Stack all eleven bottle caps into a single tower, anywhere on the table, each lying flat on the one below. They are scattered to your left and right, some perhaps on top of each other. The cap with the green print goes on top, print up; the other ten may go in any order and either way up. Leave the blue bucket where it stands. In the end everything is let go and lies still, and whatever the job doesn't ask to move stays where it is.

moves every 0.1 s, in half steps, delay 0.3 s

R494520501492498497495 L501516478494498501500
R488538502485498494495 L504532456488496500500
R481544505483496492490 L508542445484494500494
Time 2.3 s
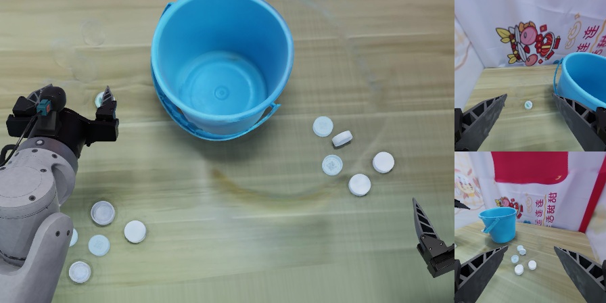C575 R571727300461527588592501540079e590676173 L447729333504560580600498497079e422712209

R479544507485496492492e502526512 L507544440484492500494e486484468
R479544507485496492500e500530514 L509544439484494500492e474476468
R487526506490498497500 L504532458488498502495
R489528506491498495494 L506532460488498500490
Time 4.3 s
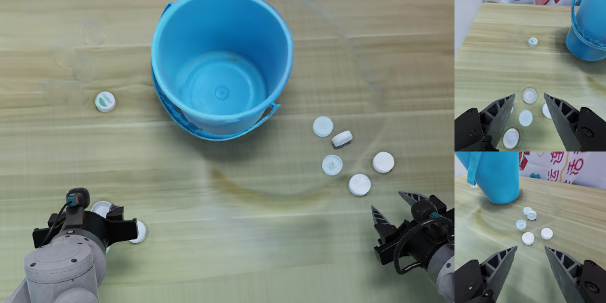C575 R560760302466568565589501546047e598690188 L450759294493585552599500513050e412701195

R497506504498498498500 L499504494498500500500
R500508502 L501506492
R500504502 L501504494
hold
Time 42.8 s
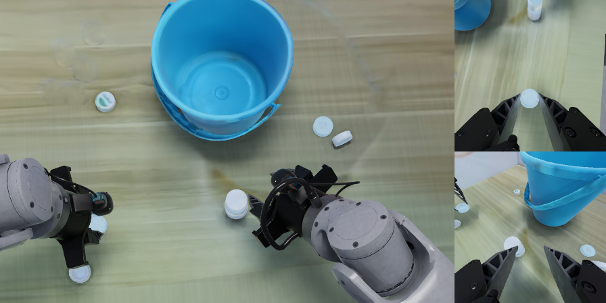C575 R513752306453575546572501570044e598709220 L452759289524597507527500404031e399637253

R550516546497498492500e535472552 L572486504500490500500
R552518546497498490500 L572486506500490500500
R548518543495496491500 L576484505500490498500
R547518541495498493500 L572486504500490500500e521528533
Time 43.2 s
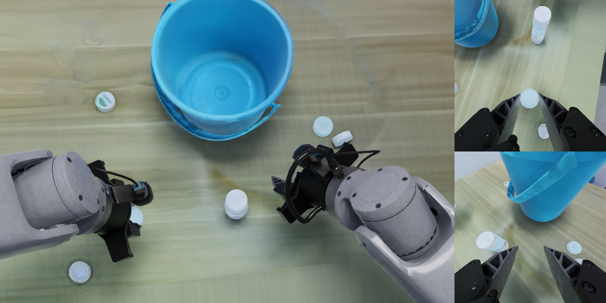C575 R524756315457580542571501571044e604705229 L468756292523597510538501407031e402640259

R547516541495498493500 L570486504498490500500e525528534
R541516536495498493500e522468546 L568488504498492498500
R535512535497498493500e522468542 L556490506500494498500
R534510529499498492500 L544492504500494500500
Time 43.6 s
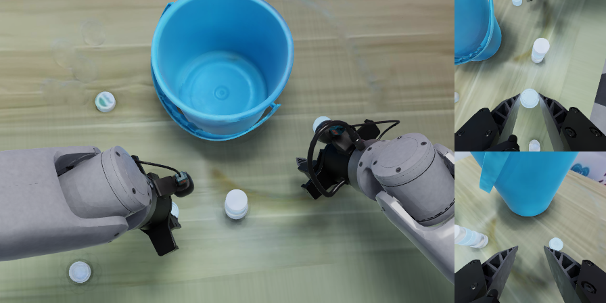C575 R533760323459583537569501572044e608701238 L482753293523597512546500411031e407643266

R518504517 L526496502
R512504512 L522496501500498500500
R512506512498498498500e510482518 L522496503
R516508512e511480522 L522496503500498500500
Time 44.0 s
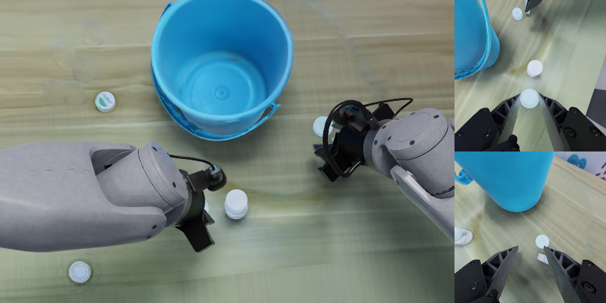C575 R538762328462585536568500573044e611697244 L490751295522597513550500414031e412646271

R516504512 L518498503
R513504508 L516498500500498500500e518490513
R507504505 L514498502e516490512
R507504505498500498500 L510498503502498500500
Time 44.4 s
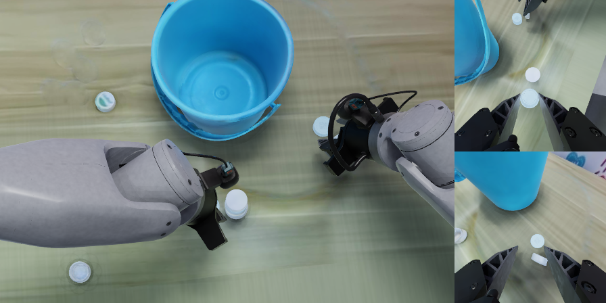C575 R540763330462586535568500573044e612694247 L494750295522597513552500415031e415646273

R507504505e506484517 L512498504
R507504507e508482517 L514496502
R511502506 L510498499
R506500503 L504500501
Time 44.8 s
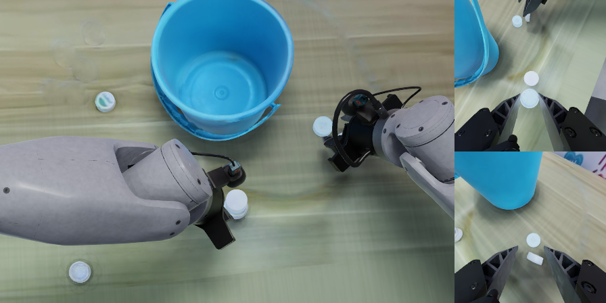C575 R541764331462586534568501573044e612693248 L496749295522597514554500416031e417645275

hold
hold
hold
hold
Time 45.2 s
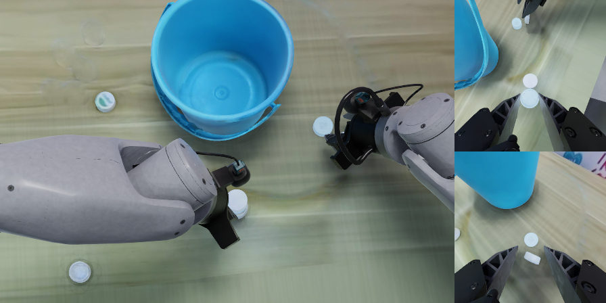C575 R542764332463586534568500574044e613692249 L497749295522597514553500415031e418645276

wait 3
R493516505 L517506508
R488528510 L528510516
R487524508 L524508514
R487518508 L515510510
R487518508 L511512508
R487518506e492502517 L509512505
R489514505e496498516 L510508503
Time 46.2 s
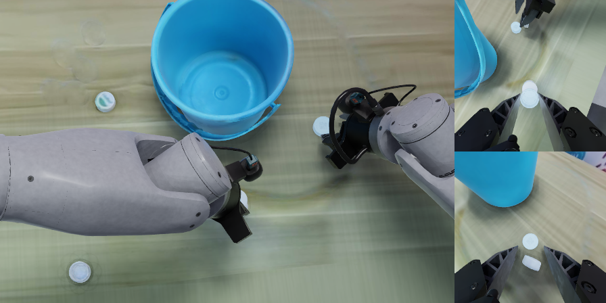C575 R541768334463587534568500573044e611694251 L501751298522597514554500416031e421646278

R497510506 L508506503
R497508506 L504506501
R493510505 L500506500
R491510505 L500508500
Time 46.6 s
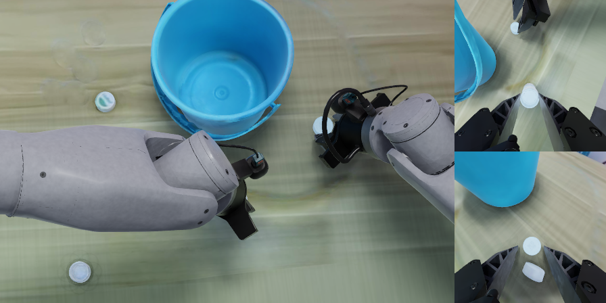C575 R540771335463587534568500573044e609695253 L503753299522597514554500416031e424648280

R493508503 L500508500
R494504501500498500494 L498504498500498502515
R496502499500498500494e501492510 L498502498500498500515
R496500499500500500488e503492508 L500502498500500500509
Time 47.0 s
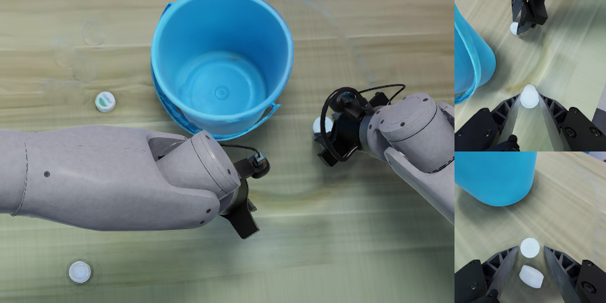C575 R539773336463587534568500573044e609695254 L504754299522596514554500416031e424649280

R502500502500500498488 L499502496
R500498502500500500488 L499502496
R498500500500500500488
R498500500500500500494
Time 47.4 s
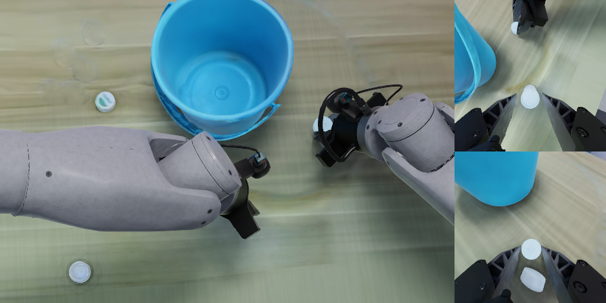C575 R539774336463587534568500574033e609695255 L504754300522596515554501416044e424649280

R498500500500500500494
R498500500500500500494
R498482500500500500504 L497482495
R498464500 L495462495
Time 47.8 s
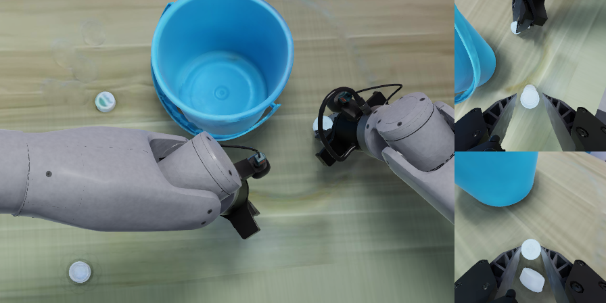C575 R539774336464587534568500574031e609694255 L504754300522596515554501416044e424649280

R495454493 L478460497500500502500
R492452487 L463470491499498504500
R482460471 L446490480497496506500
R475468464 L435504476497498508500
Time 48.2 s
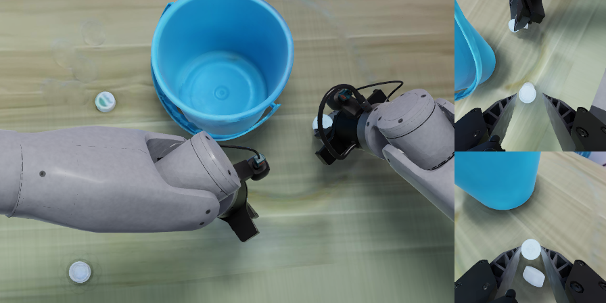C575 R538768335464587534568500573031e610693254 L502749298521597513554500416044e422646278

R473476462e512484498 L438510479495498505500
R469478459e512484500 L441512477495496505500
R472476458 L435516474497496508500
R465476450 L431518472497496508500
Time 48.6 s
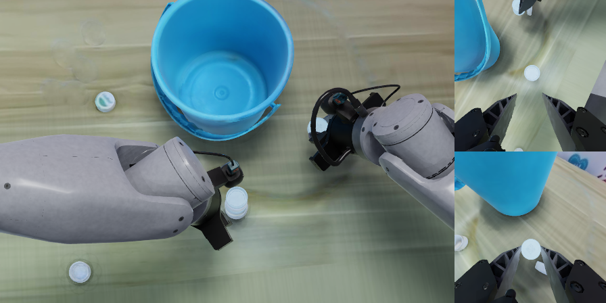C575 R534761330464587534568500573031e612692252 L492749294517598512555500417044e416644274

R463480448 L433516472495496505500
R459480448e502500498 L433516472495496505500e470486467
R459480448e502496502 L433518474495496505500e474484468
R464478452 L433518474495498505500
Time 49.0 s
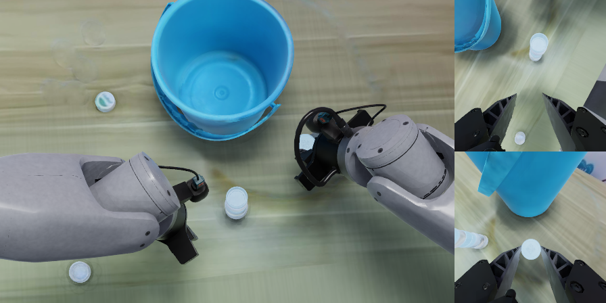C575 R527756320465587535568499573031e613691251 L477753288512599509557500418044e408643267

R464478452 L433516472495496507500
R459480448 L433516472495496507500
R459480450e493506507 L435518473495496505500
R460480454e496500516 L439516475495496505500
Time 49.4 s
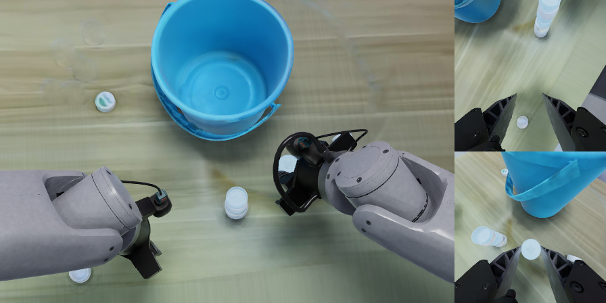C575 R521753312465587535568498573031e612692250 L465757283508600506558500419044e403642261

R473480466 L449512478495496505500e489486478
R476484472 L460510484e496484487
R483492479 L475504494
R484496482e503486523 L480504495500498502500
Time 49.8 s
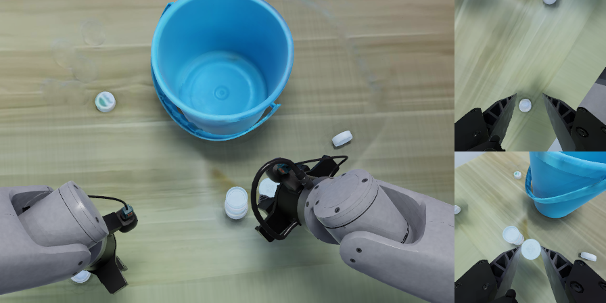C575 R514748302464587535568499573031e610694251 L452761276503600502560500420044e399641254

R486496482e504480529 L480504495
R493490491 L479504495500498502500
R493492493 L482504497e506486503
R491494491 L486502498e507484507
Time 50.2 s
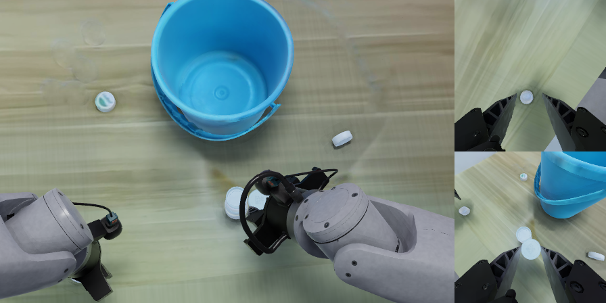C575 R511748298464587534568500573031e610695252 L447762274501600501560500420044e398640253

R489496490e503482525 L486502498498500502500
R491496491e504476529 L488502500
R498494500 L488502500
R497494495 L488502498
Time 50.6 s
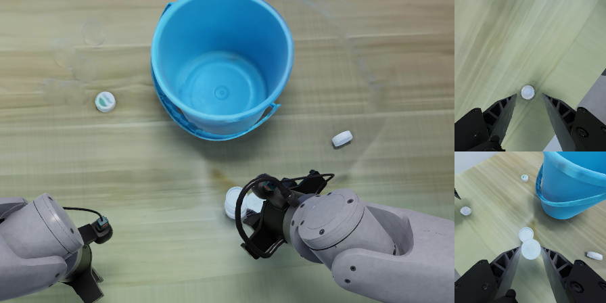C575 R509747296463587533568501573031e609694255 L445763273501600500561500421044e398638252

R495496493 L492500501500498502500
R495498495e502486514 L497500504
R496500497e502486514 L499498506
R501498504
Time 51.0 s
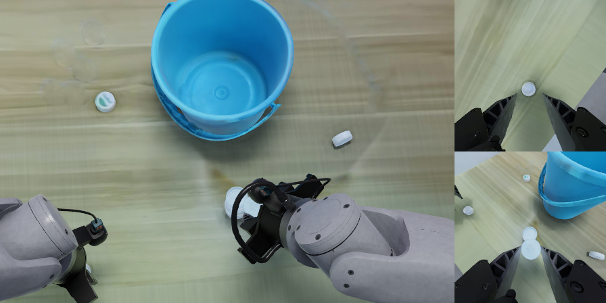C575 R509746296464587534568499574031e610691258 L443763272500600499561499421044e398638252

hold
hold
hold
R488504512 L498516502
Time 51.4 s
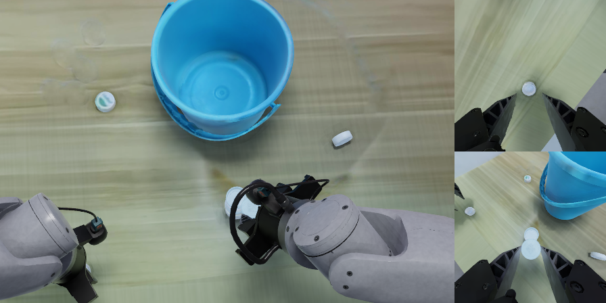C575 R508746295464587534568499574031e609691260 L443763272500600500561500421044e398638252

R479508521 L498530502
R477506521 L498530498
R482508514e486496526 L500524498
R486510510e492488527 L502522500
R490508513 L500520500
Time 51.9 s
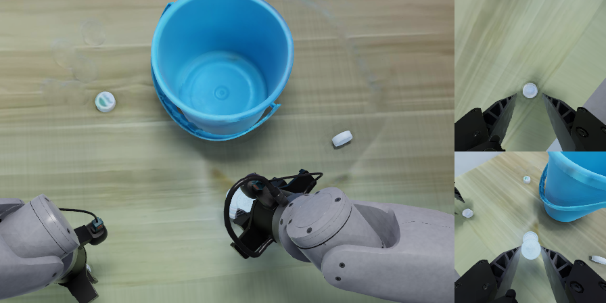C575 R506747298464587534568499573031e607692262 L442767273500600500561500421044e399640254

R491506509 L500518500
R491506505 L500514500
R493506503e498490516 L500512500
R496506501e500486516 L500512500
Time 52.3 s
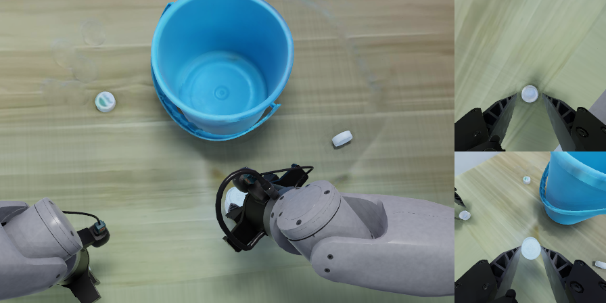C575 R504749300464587534568499574031e605691266 L442771273500600500561500421044e400643256

R499504504 L500514500
R502504502 L502510500
R502504502500500500514 L502506500500500500494
R500504502500500500514 L502504502500500498494
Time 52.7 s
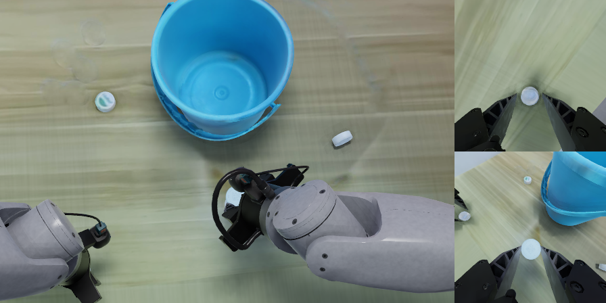C575 R503750300463587534568500574031e605690267 L442773272500600500561500421044e400644257

R502502502500500500509e501490508 L500502502502500498488
Re501490508 L500502500500500500488
L500502498500500500488
L500500498500500500488
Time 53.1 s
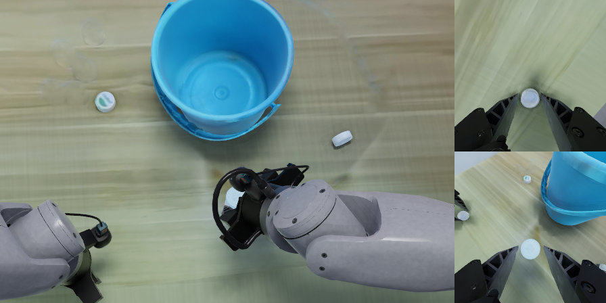C575 R503751300463587534568500574043e605690268 L442774273500600500561500421037e401645258

L500500498500500500494
L500502498500500500494
R503484496 L500480498500500500494
R507468493498502498500 L500460498500498500504
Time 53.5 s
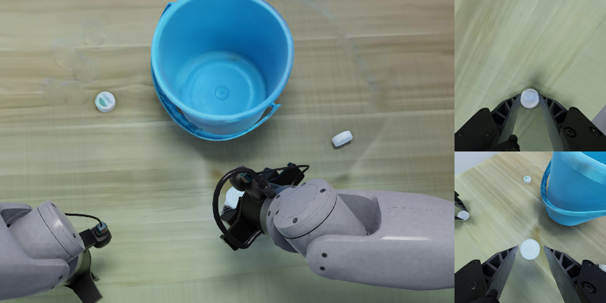C575 R503750301463587534567500574044e605689269 L442774273500600500561500421031e400645258

R516464502497504495500 L517450507500494498500
R521468511495506493500 L531448510500492498500
R534480527495510491500 L548454521502492500500
R540488534495510493500e512466512 L559462525502490500500
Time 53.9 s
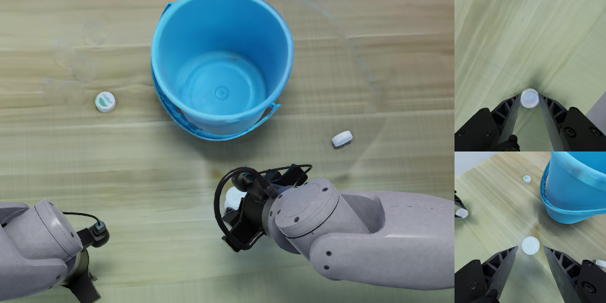C575 R504747299465588532568501573044e606688269 L443769273499600500562500422031e400642256

R542496534495510491500e514464512 L557472522500494498500
R547502539494510489500 L558478518500494498500
R550508544490510488500 L562478521500492500500
R552510546490512488500 L565478524502494500500
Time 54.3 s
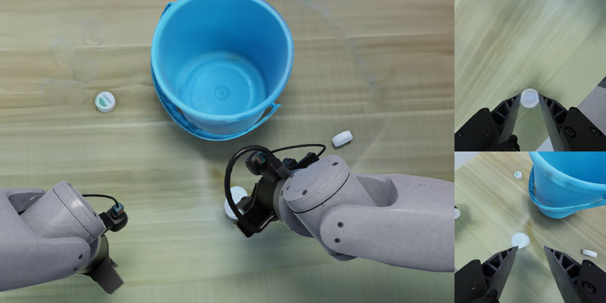C575 R511744303471591529573501569044e607683271 L452760276500600500568500427031e402639258

R550512546491514491500 L565480526502494500500
R552518544491514491500 L567480524500492498500
R551520540489512490500e500476512 L565478526502492498500
R549522539487512490500e497476518 L565478526502492500500
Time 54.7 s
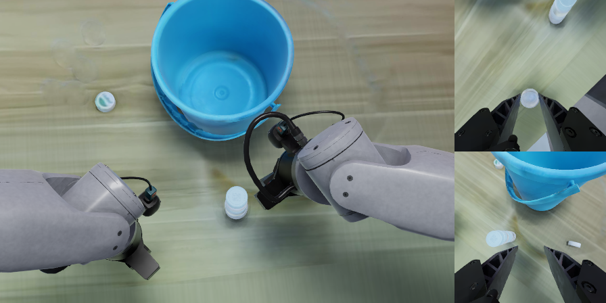C575 R521746310481595523578501563044e608679272 L464756280499600500573500432031e408638266

R550522544490512488500 L565478526502492500500
R545524541489512490500 L565480527502492498500
R540526534487510492500 L563480525502492500500e540504528
R538524532489510492500 L557480524502492500500e539506524
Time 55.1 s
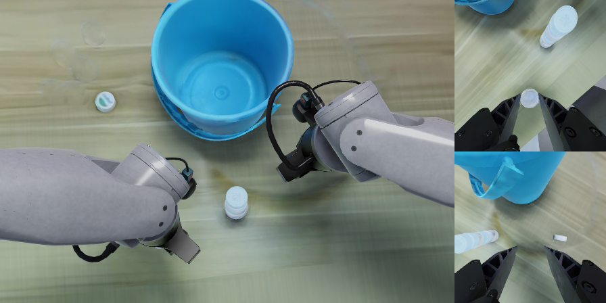C575 R533752319490598515584500554044e608675274 L479750285500600500578500438031e418637274

R531522527491510495500e489484521 L552484518500494498500
R523518522493506495500e489478521 L540488516
R516506518 L525494512500498500500
R508504513496502497500 L519494509500496500500
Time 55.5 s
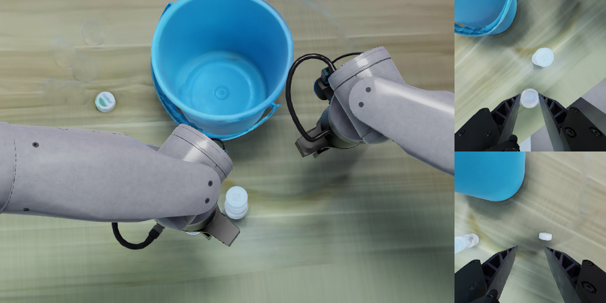C575 R540757324496600506588501548044e607675276 L490746289500600500582500443031e426636279

R509508509494502497500 L519494509
R510508512496502497500 L521494509502498498500
R509508509498502498500e494478513 L517494508
R505506507e494474515 L513496506500498500500
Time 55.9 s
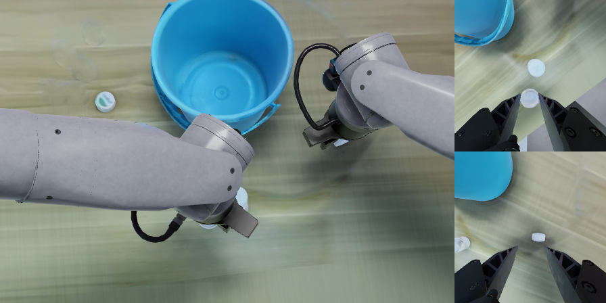C575 R544759327498600503589500545044e605672279 L494745291500600499583500444031e431636281

R508500511500500498500 L511496508
R505502509498502500500 L511496508502498500500
R505506507 L511496506
R503504505498500498500e492482515 L511496506502498500500e502510502
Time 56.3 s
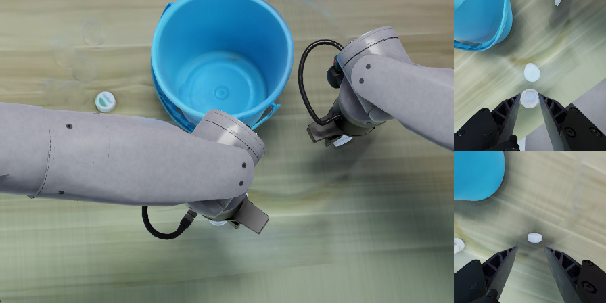C575 R545760328499600502590500544044e604669281 L497744292500600499584500445031e433636282

R502502502e492476515 L507496505e498512502
R499498506 L506500501
R497498506
hold
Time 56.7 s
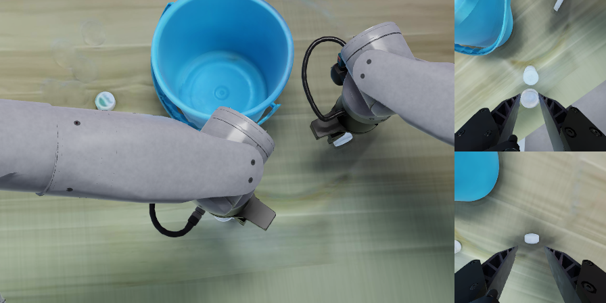C575 R547761329500600500590500543044e604668282 L499743293499600501584501446031e434636283

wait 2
R498518500 L508506513
R498530500 L516510527
R499530494 L517508523
R499526496 L514510514
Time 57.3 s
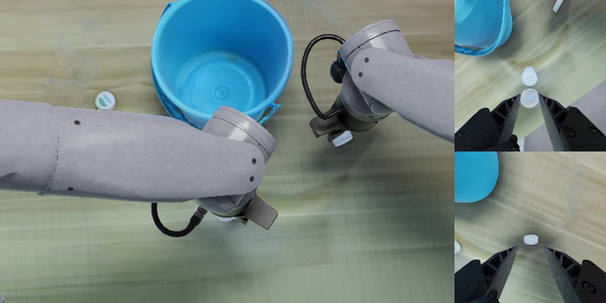C575 R546762330500600501590499543044e603667283 L500744294499600500585501447031e434637283

R500524498e488490512 L511512510
R501522496e488486514 L509512507
R504512503 L507510507
R499510504 L505508505e500516502
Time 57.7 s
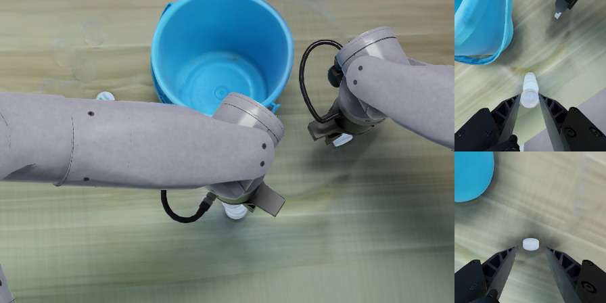C575 R546767329500600500590500543044e602669284 L502745298499600501585501447031e437639284

R500512500 L502506500e496516501
R498514498e490490511 L502506500
R500514498e488488512 L500506502
R500506502 L500506500
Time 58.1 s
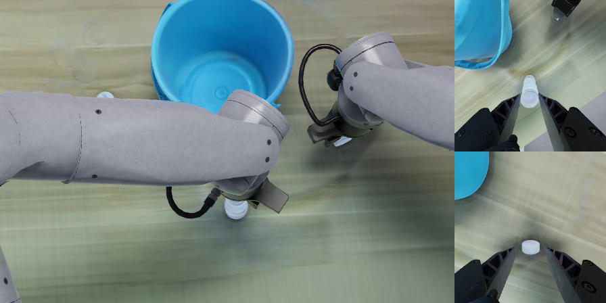C575 R547769330500600501590500543044e600667285 L503747299500600501584501446031e438641285

R500504502500500500494 L500504498498500500515
R500504500500500500494 L500504500498500500515
R500502500500500500488e493490507 L500502500500500500509
R500502498500500500488e493490507
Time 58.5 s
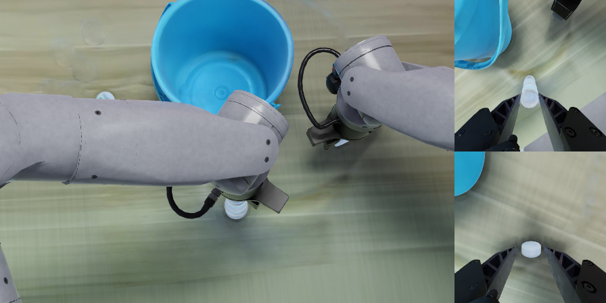C575 R546772329500600500590500543043e599666287 L503748299500600500584501446033e438643285

R500498502500500500488
R498498502500500500488
R498500500500500500494
R500500500500500500494
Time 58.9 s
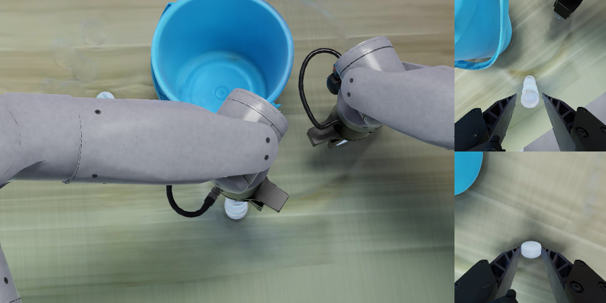C575 R547772329500600500590500543031e598665287 L503748299500600500585500447044e438643285

R500480500504498501494 L502486498
R500462500508496503504 L500472498
R495454495519494511500 L495464503502500498500
R491454493528492514500 L489466506
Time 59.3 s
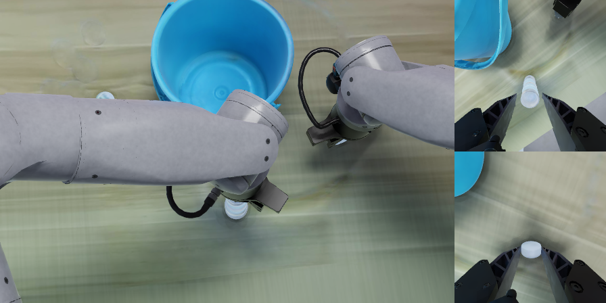C575 R546771329500600501590500543031e600664286 L503748299500600500585500447044e437642285

R485462476528492516500 L473472508504500499500
R480466471528490518500 L460476508505500497500e447494476
R479472465528490518500 L442486508505498497500e432504468
R480480459526492518500 L434492511505498497500
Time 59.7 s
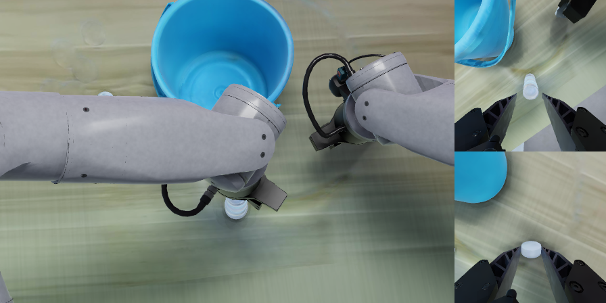C575 R544763329492598516588499548031e607661281 L502742299500600501584500446044e434639283

R478484456526490518500 L434502509503500496500
R478484456525490520500 L437504513505498497500
R478486454523490520500 L439510517505498497500
R480488457523492520500 L440514522503498496500
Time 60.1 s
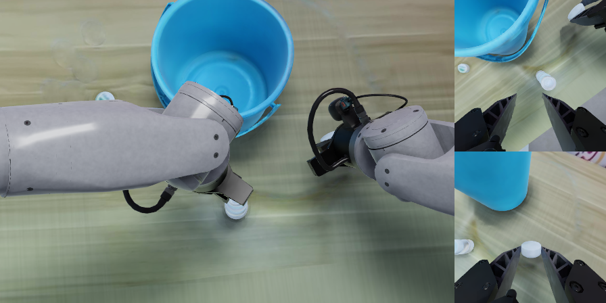C575 R539757324477590537584499555031e615660270 L490740302502600505584501446044e423639278

R478488456523492520500 L441520528503498496500
R478490454521490519500 L442524538505498497500
R478490456519490521500 L446528541503496496500
R480490459519492521500 L449530543503496496500e488508488
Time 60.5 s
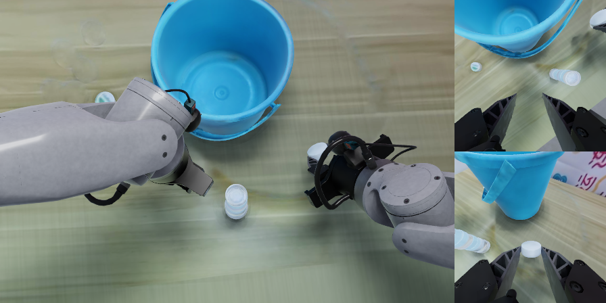C575 R532752317460574554579499561031e621661261 L477742307505599510584501445044e412642270

R488496470512496512500 L465520529e499494496
R488498470510496512500 L465520533504498499500
R478488471520492519500 L463524547507500497500
R488498474512494512500 L467524534
